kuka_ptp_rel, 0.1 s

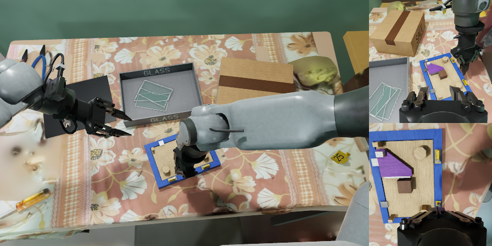R joints 59 69 -100 112 -107 34 29, 327 43 66, -7 26 -96, -95 -31 -1, 0. L joints -91 -49 141 -102 -83 -9 55, 420 168 219, 0 -67 -74, -100 0 0, 44. Camera 117 26 916, 41 -1 -91, -4 -100 0

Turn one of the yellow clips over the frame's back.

R: PTP_REL {A1 1.10, A2 1.23, A3 -0.92, A4 0.95, A5 1.89, A6 -0.91, A7 -1.38}
L: GRIP(44.6)
